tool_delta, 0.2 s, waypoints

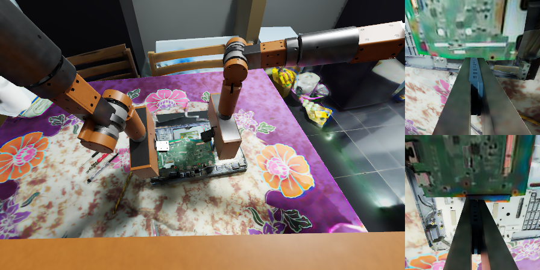R 47 494 354, -6 99 9, -17 -10 98, 0. L -144 492 314, -1 97 24, 18 24 -95, 0. Base. Head 0 52. Camera 552, 0 77 63, 100 0 0

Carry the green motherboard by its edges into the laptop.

R503496505500500499500 L497505502500500500500 B500500500 E500499
